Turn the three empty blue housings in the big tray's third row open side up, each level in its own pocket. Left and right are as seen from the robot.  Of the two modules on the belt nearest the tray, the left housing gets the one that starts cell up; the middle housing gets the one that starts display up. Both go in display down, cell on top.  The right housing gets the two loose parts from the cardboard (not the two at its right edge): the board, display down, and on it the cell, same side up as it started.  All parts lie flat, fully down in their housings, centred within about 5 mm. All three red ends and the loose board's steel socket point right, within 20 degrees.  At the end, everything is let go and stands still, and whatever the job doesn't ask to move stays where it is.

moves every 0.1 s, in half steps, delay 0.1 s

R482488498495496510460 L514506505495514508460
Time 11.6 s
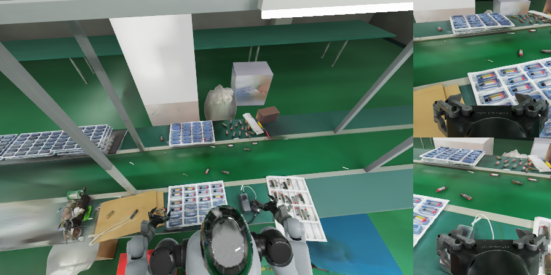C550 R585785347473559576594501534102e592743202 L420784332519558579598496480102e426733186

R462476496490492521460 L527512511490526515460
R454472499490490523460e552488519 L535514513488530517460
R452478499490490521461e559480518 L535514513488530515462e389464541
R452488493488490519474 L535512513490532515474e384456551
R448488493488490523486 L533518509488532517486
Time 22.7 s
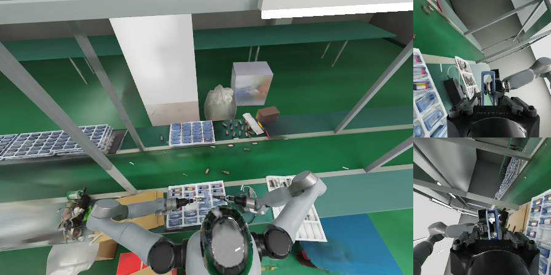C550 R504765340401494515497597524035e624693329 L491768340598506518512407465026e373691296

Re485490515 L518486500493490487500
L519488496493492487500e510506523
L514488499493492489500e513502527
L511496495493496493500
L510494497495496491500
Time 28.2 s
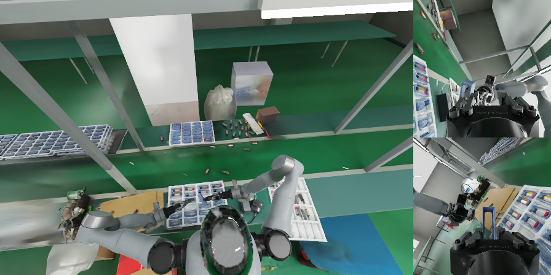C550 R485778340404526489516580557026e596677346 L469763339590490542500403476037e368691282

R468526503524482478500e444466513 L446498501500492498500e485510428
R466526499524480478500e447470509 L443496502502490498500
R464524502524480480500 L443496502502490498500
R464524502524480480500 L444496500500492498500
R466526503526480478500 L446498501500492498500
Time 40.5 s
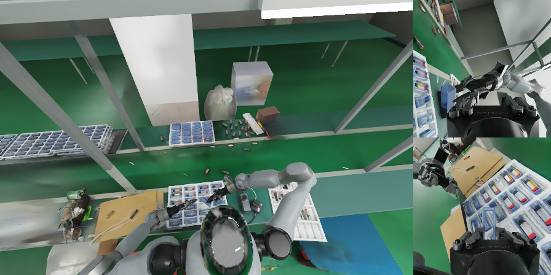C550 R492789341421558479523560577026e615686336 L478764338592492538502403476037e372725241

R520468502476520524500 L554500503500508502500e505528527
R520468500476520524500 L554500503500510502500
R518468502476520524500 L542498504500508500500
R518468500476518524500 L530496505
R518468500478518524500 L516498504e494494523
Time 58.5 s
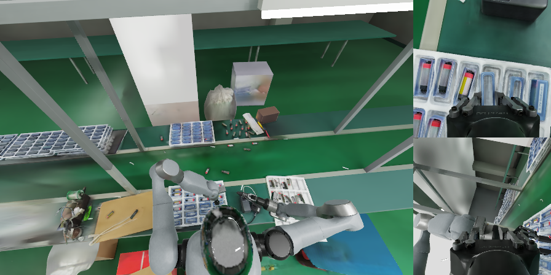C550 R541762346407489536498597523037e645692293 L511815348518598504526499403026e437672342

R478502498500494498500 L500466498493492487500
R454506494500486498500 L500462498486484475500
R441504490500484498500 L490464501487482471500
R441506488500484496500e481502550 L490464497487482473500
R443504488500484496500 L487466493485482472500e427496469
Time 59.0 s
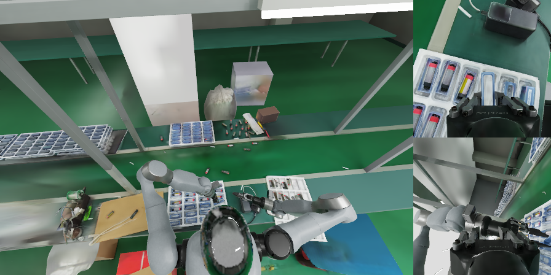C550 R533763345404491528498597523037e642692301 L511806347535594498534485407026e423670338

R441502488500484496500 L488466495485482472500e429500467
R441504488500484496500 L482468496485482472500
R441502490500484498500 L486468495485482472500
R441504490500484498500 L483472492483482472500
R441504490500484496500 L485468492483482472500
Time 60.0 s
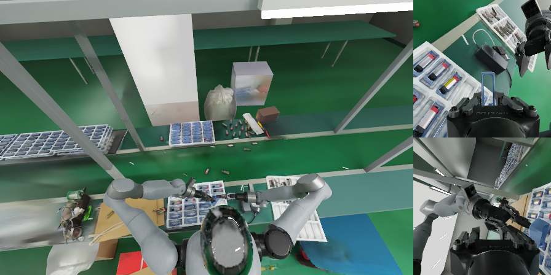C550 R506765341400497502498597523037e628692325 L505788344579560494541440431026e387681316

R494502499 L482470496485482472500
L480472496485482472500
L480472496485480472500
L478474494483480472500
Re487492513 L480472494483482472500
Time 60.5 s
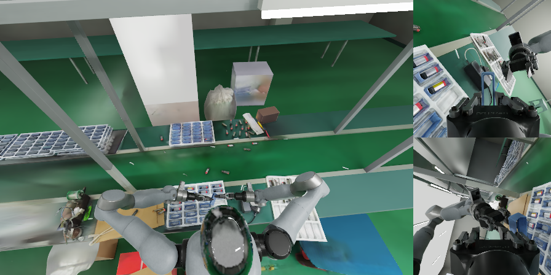C550 R505765341400498500498597523037e626691327 L501779343593536502532421447026e378688304

Re486492515 L480474496485482472500e474536455
L480472496485482472500e476536455
L482468498485482472500
L486470499486484475500
L490484497491488485500
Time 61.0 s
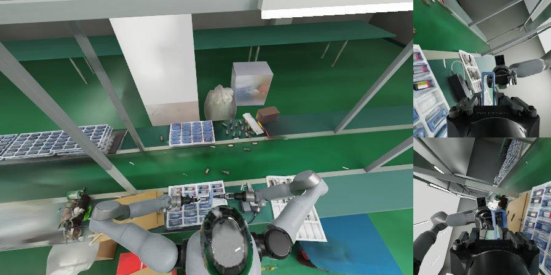C550 R505765341400498500498597523037e625691328 L497770341598512514516408464026e372695295

L494486499493490487500
L496480500491492485500
Re489494511 L496484498493492487500
Re489492511 L496486500495492489500
L498488498495494491500
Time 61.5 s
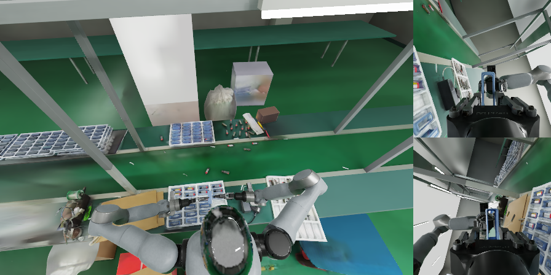C550 R505765341400498500498597523037e624690329 L496766341598501521508405471026e371698292

L504490500495496491500
L508490503495494489500
L508492503495494489500
L504496500497498494500
hold
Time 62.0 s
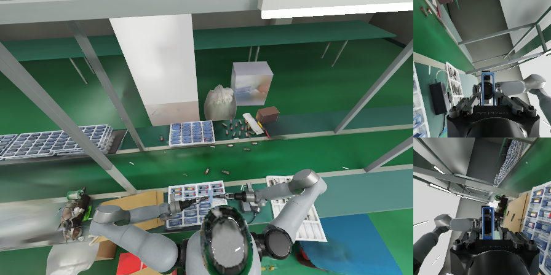C550 R505765341400498500498597523037e624690330 L497764341596494526501403476026e372700293

Le497504492
Le497504490
hold
hold
hold
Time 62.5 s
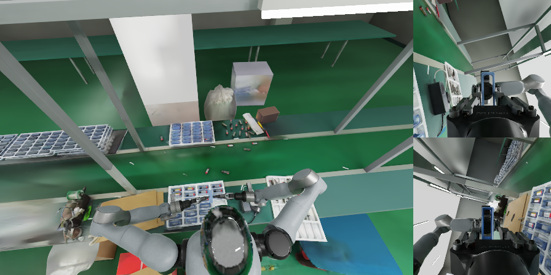C550 R505765341400498500498597523037e623690330 L497764341596494526500403476026e371701292

R490498497
R484498496
R482498494
R488498497
R488498497
R486500497
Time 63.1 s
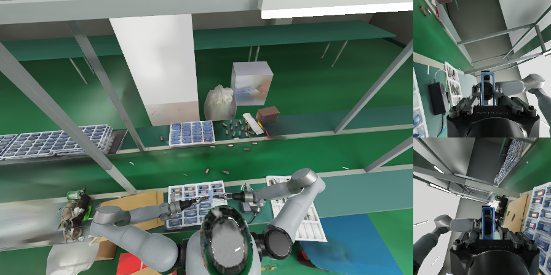C550 R502765341400498500498597523037e622690331 L497764341596494526500403476026e371701292

R484500496
R486498497
R488498497
R492500497500500500482e489496509
R496500498500500500482e491494507
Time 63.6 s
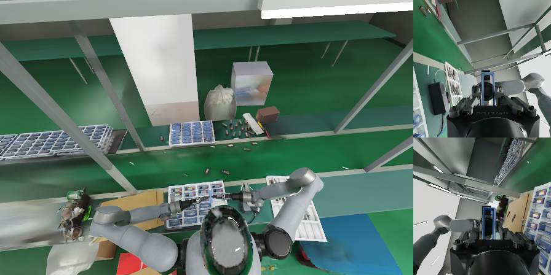C550 R499765340400498501498597523034e621690332 L497764341596494526500403476026e371701292

R498500496498498500488
R500500498498500500494
R500498498500500500494
R500498498500500500494
R500500498500500500504
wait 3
L500500500500500500514
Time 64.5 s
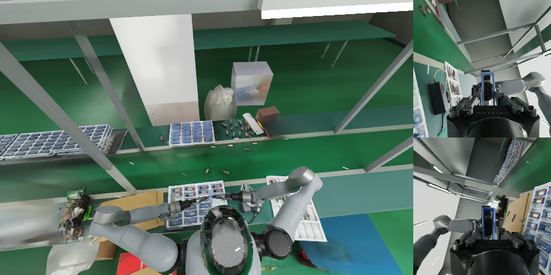C550 R499765340400498501498597523026e620690333 L497764341596494526500403476026e371701292

L500500500500500500512
L500500500500500500509
hold
hold
hold
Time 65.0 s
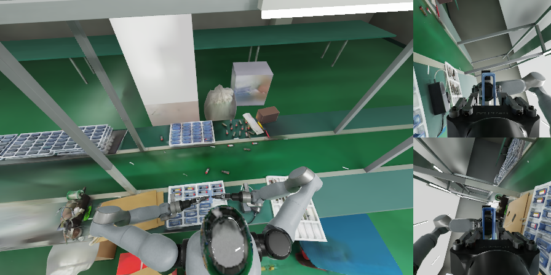C550 R499764340400498500498597523026e620689333 L497764341596494526500403476037e371701291

hold
L478500494
L459502488
R506512503509492489500 L445508489501500508492
R512526505518482480500 L445510489500502516492
R513528511524478476500 L444508495500502518495
R513532509525480474500 L446508493502502516500
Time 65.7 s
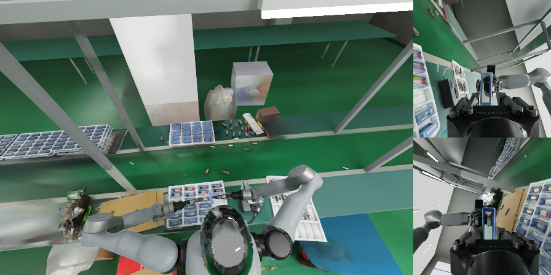C550 R501768340401508492505595531026e618685334 L485766339597501525507403476031e368698281

R513532509525480474500 L446510495502502516500e487494430
R513530507523478474500 L446512495500504518500e491498433
R513530509523478474500 L444510500502502518500
R513530507524478476500 L444510500502502516500
R513532507524478476500e473464507 L444512500502502516500
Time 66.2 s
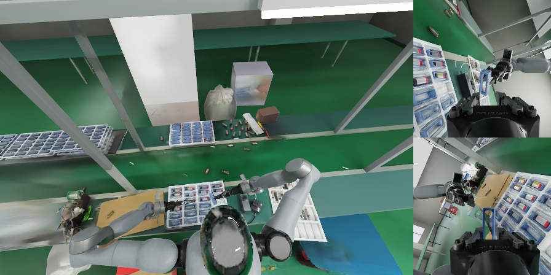C550 R505777341408533478517583553026e610674337 L471769337596517522522406474030e365695264

R513532507523480474500e471464507 L444512500502502518500
R511526511524480476500 L444512500502502518500
R511526507524478476500 L446510501502504516500
R512530505522478476500 L446512501502504516500
R512530503523478474500 L443512502502502518500
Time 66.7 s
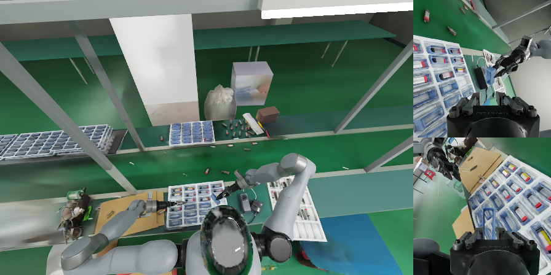C550 R509786344423557472522565573026e602664340 L457773336593532519536411472030e365695254

R512532503523478474500 L444512500502502518500
R510530501522478476500e455470506 L443510502502502516500
R512530501522478476500e457474506 L444512500500502516500
R508528503522478476500 L444514500500502516500
R506528503522478476500 L444512500502502516500e501490492
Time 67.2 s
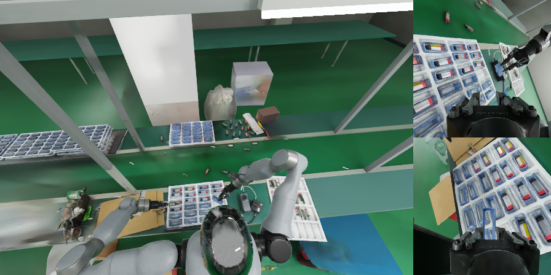C550 R513794346444579473519543588026e590657342 L443777335587546516549418471030e365695247

R506528501522478476500 L443512502502502518500e501486494
R508530501522478476500e465490505 L444516499502504518500
R508530499522478476500e475500506 L444516499500504516500
R502528498522478476500 L444516499500502518500
R501530494520476476500 L444516499502502518500
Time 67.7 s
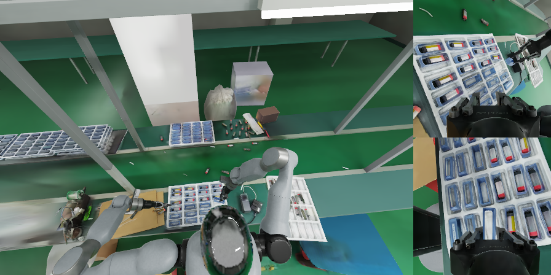C550 R516803348468593484509520598025e579653343 L428781335579559515560427468030e366693246

R500530496520476476500e472518515 L444516499500502518500
R504532498522478476500e488532519 L444516499500502516500
R495524493516484483500 L444516499500504516500
R495518489511486487500 L444516499500502518500
R496508496507492495500e503520508 L444516499502502518500
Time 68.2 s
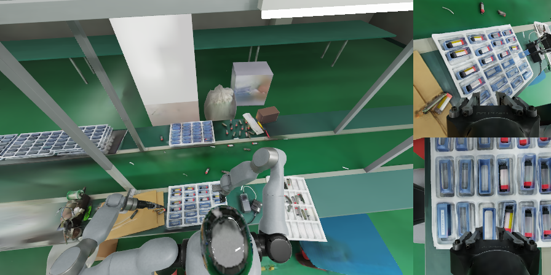C550 R517810349490599498494502600026e570657347 L414786334569571513570438465030e366690246

R497502494e525522509 L444518497502504518500
R496500498 L444518499500502516500
L446516501500502516500
L446518499500502518500
L446516499500504518500
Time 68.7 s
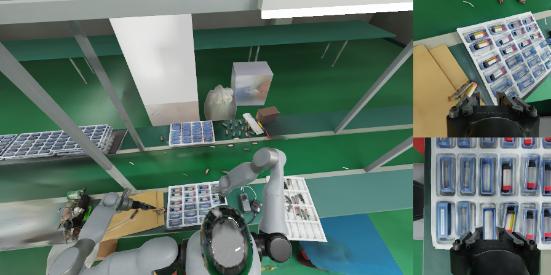C550 R517810348491600499491501600026e571659348 L399791333557581512578451462030e366689245

Re512508503 L446516499502504516500
Re512510503 L446518501502502516500
L446520499500502518500
L446520499500502518500e499488508
L446520501502504516500e499488510
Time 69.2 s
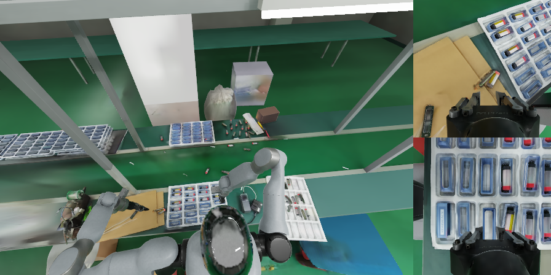C550 R517810348491600499491500600026e572660348 L385796333543589511584464460030e366689245

L446522499500504516500
L446524499500502518500
L450524499502502518500
L450524497500504518500
L448526495498504516500
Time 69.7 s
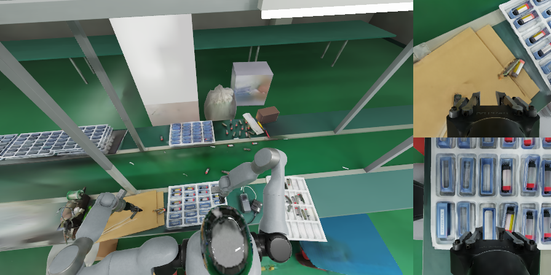C550 R517810348491600499491500600026e572660348 L371802333529595512588479457030e366688247

L452530497500504516500
L456530496500502516500
L474520495499502510500
L480518498499502508500
L478520498501502508500
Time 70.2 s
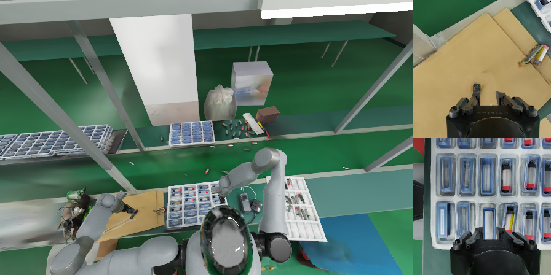C550 R517810348491600499491500600026e572660348 L361808332517598512588490454030e365689248

L482520496499502508500
L486518495499500506500
L490514497500500504500
L492514495500502504500
L494514499
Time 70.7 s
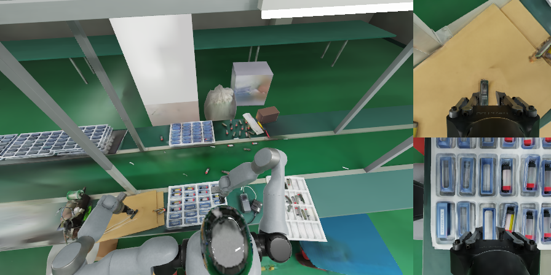C550 R517810348491600499491500600026e572660348 L357811332511599512589496454030e365689249

L498514498500502504500
L496514498e499494510
L500512496498500504500
L500506500
hold
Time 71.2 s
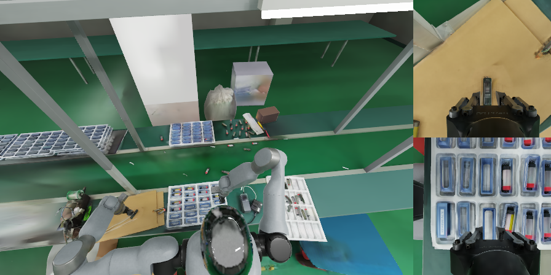C550 R517810348491600499491500600026e572660348 L355814332508599512588499453030e365689251

hold
hold
R498506500
R496510500
R496508500
R496508500
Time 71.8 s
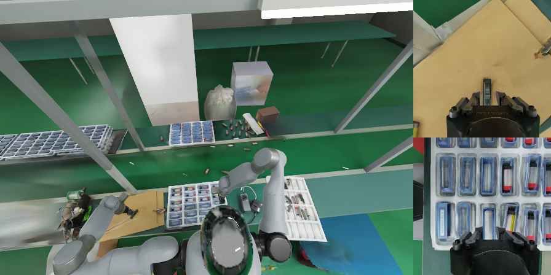C550 R517812348491600499491500600026e572661348 L355815332508599512588499453030e365689251

R496512500
R496510500
R496510502
R498512502
R498510500
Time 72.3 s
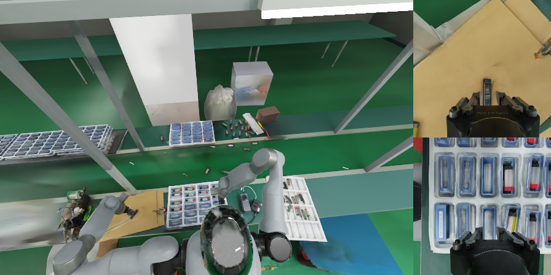C550 R516814347491600499491500600026e571663349 L355815332508599512588499453030e365689251

R500510500e506516505
R500512502500502498500e505518507
R498510502
R498510502
R500512502
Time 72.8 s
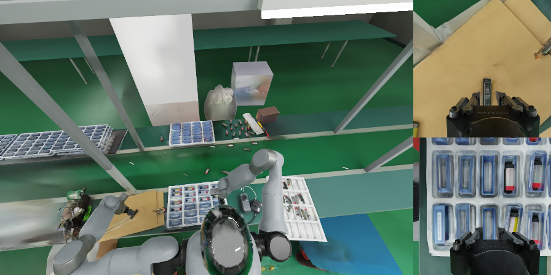C550 R516816347492600499492500600026e572667350 L355815332508599511588499453030e365689251

R498510502
R500506502500500500514
R502502502500500500508
hold
hold
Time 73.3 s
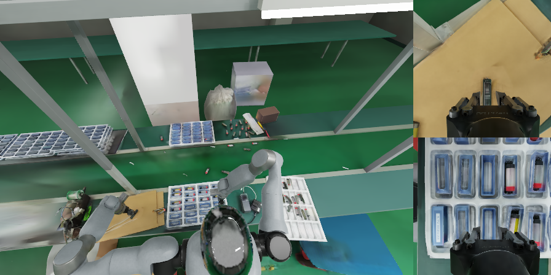C550 R515818347491600499492501600034e571668351 L355815332508599511588499453030e365689251

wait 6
L500504500
L500510500
L500512500500502500500
L500512498
L498512498
L498512498
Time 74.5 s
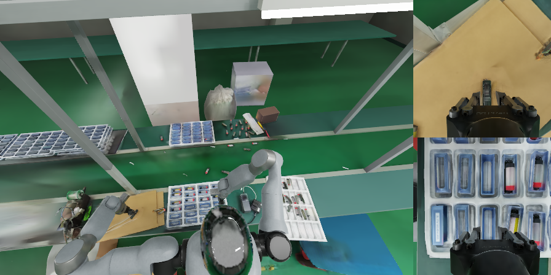C550 R516818347492600499492501600034e571668351 L356817332508599512588499452030e365690252

L498512498
L498514498500502500500
L498514498
L498510498
L498506498
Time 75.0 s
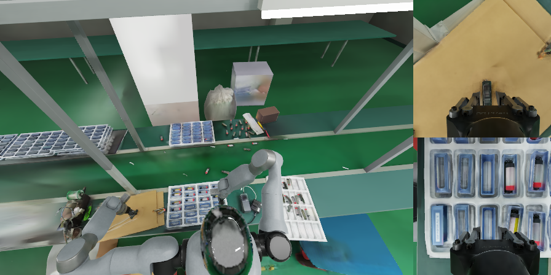C550 R516818347492600499492501600034e571668351 L356819333508599512587499451030e365691253

L498506498
L498508498
L498508498
L498506498
L498508496
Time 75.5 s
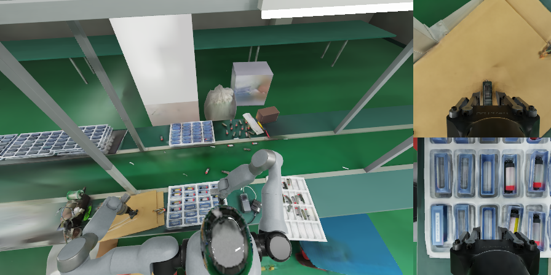C550 R516818347492600499492501600034e571668351 L356820333508599512587499451030e365692253

L500500500
hold
L500500500
hold
hold
L500500500500500500482
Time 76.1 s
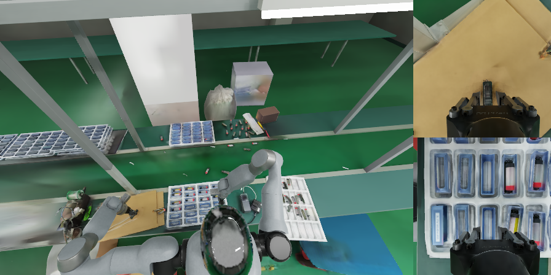C550 R516818347492600499492501600034e571668351 L356820333508599512587499451030e365692254

L500500500500500500482
L500500500500500500488
hold
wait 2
R500480500 L500488500500500500506
R500460500 L500476500
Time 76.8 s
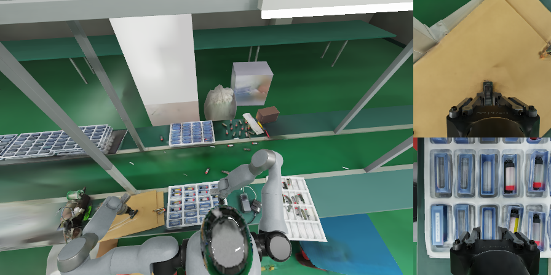C550 R516817347492600499492501600034e572667351 L356820333508599511587499451016e365692253

R496456500491508511500 L510458501501498492500
R494460497480516520500 L520448504501496486500
R502464502478520522500 L529452507502496484500
R501464506478520522500 L540458506502496482500
R502466504478522520500 L546464506502496482500
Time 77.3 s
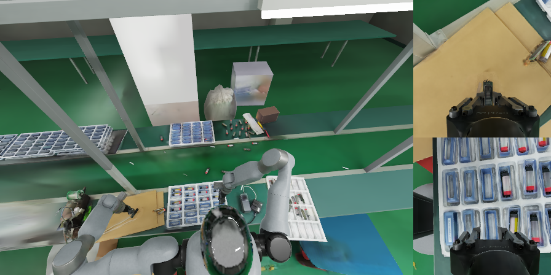C550 R515807346478596486501515599034e584663347 L361810333518598511588490453016e365689250

R499466506478522520500 L544466506500496484500
R500466502478520522500 L550468507500496484500
R502466504478520522500 L552468507502496484500
R500466500476520522500 L552470505502496484500
R498468500478522522500 L552472505500496482500
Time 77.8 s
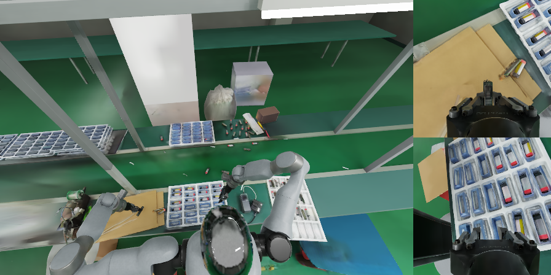C550 R514798345456585472513537592034e599665342 L374802334532594512587476457016e366687249

R500470500478522522500 L552474505500496482500e502484504
R500468498476520522500 L552474507502496484500e502482504
R500468500476520520500 L550478503499498486500
R498468500476520522500 L552478503500496484500
R496468498478520522500 L554478503500496482500
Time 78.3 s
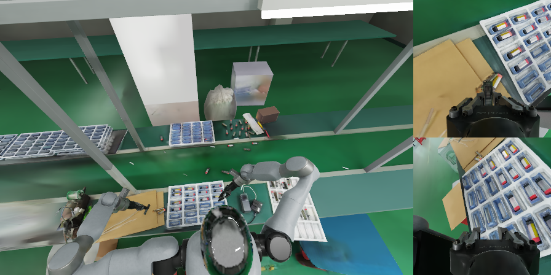C550 R512789344435567465518559579034e610671337 L388796335546588514584462460016e366685249

R498470498478520522500 L554478503500496484500
R496466498476520522500 L554480503500496484500
R496468498476520522500 L554480501500498482500
R494466497476520522500 L554480501500496482500
R494468497476520522500 L556480505500496484500e501486508
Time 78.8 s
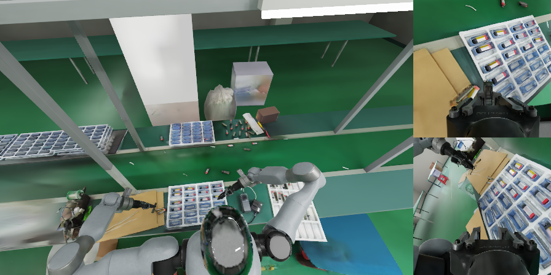C550 R511779343417545466517578560034e619679332 L402790336559579515578449464016e366684248

R492468497478518522500 L554482503500498484500e501486510
R490468495476520522500 L552482503502496484500
R490466495476520522500e528538477 L554482503500496484500
R489466491476518522500 L556484500500498484500
R483468492476518524500 L558484502500496482500
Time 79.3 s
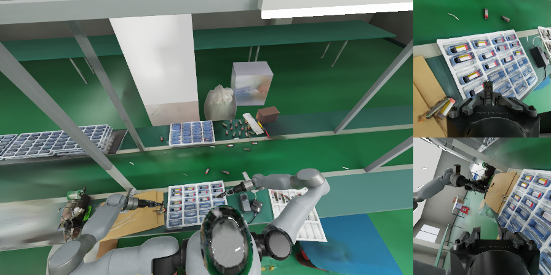C550 R508769342405518476508592537034e625688327 L418785337571568518570437466016e366683250

R479472492476518524500 L556484501500496482500
R481484490480514516500 L556484501500496484500
R483490492487510513500 L556484501500496484500
R490494497493506507500 L558484502500498482500
R496500496e489492513 L556486501500498482500
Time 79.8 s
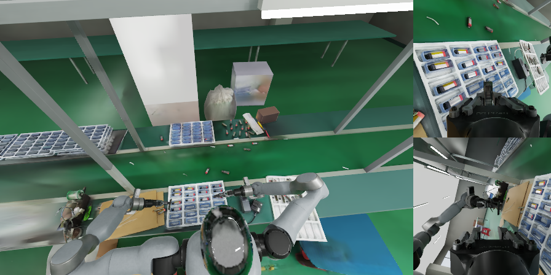C550 R504765341401502485498597524034e627694326 L431781338579557521561427469016e366684251

Re486484515 L556486501500496482500e499504514
R498500496 L556486501498496484500e499504514
L558484502500498484500
L558482504502496482500
L556484503500496482500
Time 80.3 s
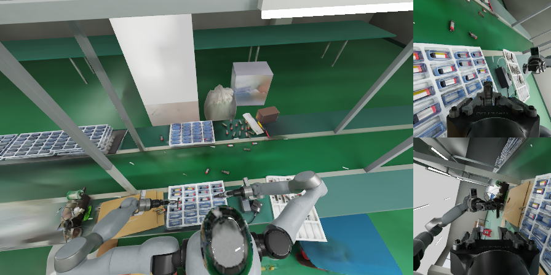C550 R503765340401501485498597523034e625692328 L446777340587544524550418471016e365687253

Re489488511 L556486501498498484500
Re487486513 L558484504500496484500
L558484502500496482500
L558486500498496482500
L556486501500496482500
